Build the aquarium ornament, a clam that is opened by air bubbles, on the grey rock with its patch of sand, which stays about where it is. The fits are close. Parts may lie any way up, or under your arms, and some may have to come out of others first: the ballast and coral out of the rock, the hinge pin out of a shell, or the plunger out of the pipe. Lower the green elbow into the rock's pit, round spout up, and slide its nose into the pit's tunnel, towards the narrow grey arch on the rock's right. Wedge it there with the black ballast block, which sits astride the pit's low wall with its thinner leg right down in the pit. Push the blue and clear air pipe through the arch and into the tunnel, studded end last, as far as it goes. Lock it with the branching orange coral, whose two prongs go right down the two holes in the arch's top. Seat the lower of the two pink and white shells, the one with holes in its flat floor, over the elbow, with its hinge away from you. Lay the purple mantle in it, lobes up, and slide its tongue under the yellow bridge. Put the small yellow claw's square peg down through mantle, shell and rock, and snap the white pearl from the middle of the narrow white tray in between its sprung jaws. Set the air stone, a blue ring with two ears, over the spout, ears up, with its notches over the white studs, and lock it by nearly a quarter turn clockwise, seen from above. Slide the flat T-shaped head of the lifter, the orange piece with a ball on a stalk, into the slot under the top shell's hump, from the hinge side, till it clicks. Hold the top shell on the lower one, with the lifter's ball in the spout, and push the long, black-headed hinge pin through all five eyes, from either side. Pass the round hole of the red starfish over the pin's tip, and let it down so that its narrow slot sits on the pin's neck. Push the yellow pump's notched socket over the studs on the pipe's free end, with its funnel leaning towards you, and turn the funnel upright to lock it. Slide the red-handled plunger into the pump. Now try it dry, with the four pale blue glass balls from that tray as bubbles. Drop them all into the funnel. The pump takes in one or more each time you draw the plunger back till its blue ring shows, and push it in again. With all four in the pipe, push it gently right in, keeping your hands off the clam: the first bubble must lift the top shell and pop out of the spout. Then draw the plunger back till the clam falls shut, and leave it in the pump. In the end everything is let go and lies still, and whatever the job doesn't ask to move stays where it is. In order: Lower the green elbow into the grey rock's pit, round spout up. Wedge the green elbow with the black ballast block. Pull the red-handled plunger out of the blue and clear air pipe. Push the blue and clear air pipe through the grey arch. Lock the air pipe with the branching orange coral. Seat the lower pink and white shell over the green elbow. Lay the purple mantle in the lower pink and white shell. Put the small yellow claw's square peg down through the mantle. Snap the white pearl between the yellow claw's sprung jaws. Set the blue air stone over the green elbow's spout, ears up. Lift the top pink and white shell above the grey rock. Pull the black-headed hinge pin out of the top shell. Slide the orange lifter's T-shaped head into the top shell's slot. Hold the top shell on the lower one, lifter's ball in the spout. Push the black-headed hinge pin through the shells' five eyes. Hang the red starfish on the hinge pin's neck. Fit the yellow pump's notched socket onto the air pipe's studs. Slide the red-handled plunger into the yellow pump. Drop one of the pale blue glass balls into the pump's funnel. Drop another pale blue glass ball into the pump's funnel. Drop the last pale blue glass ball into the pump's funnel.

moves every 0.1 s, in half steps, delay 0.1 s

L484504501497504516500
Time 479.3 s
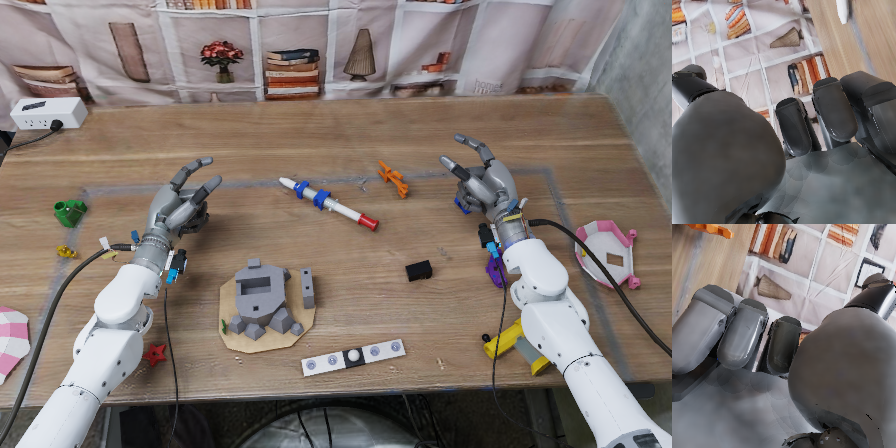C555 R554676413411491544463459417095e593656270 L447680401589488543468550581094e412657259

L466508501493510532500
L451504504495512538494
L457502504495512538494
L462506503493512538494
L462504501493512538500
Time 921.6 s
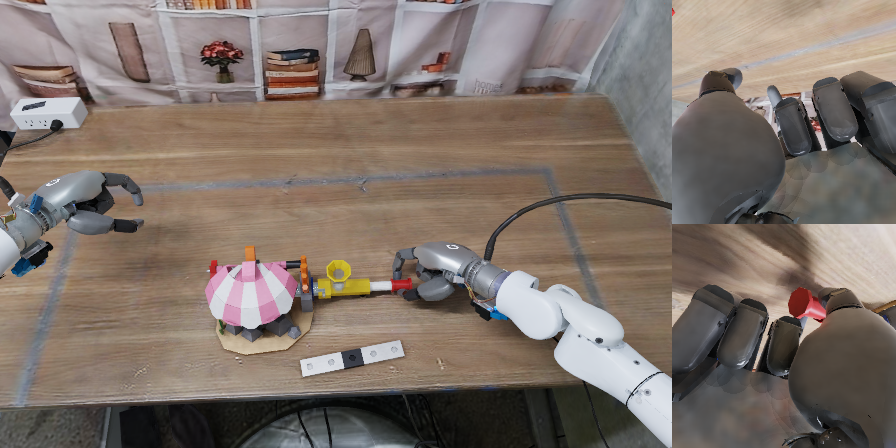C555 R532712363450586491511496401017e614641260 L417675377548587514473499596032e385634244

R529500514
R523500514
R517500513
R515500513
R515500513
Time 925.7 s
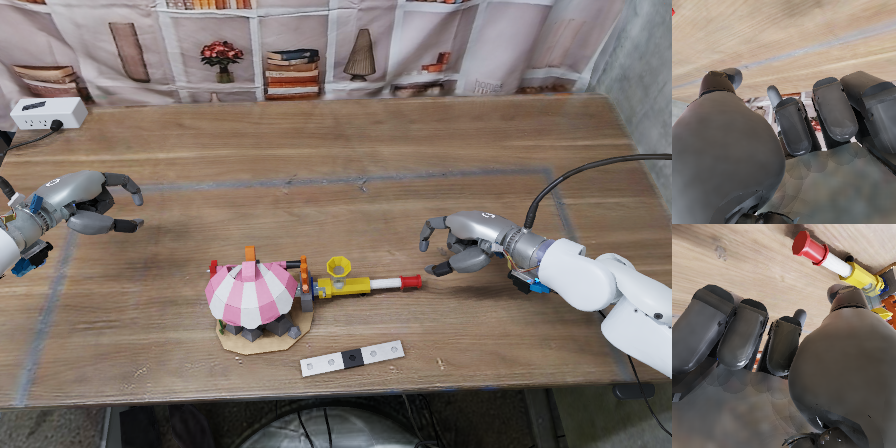C555 R543691366450586493509497400032e622628258 L417675377548587514473499596032e385634244

hold
hold
hold
hold
hold
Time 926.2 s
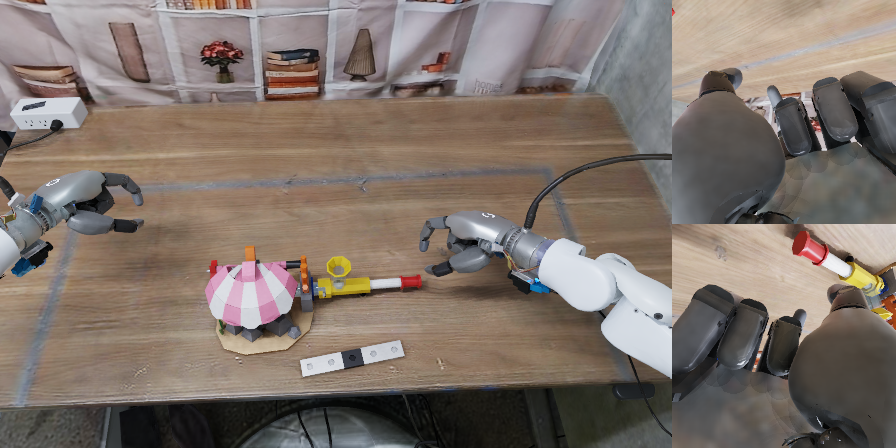C555 R543691366450586493509497400032e622628258 L417675377548587514473499596032e385634244

hold
hold
hold
hold
hold
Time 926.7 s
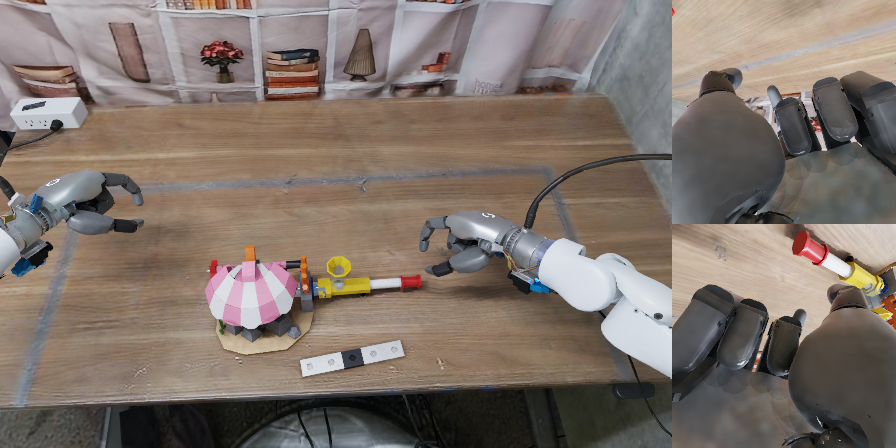C555 R543691366450586493509497400032e622628258 L417675377548587514473499596032e385634244

done
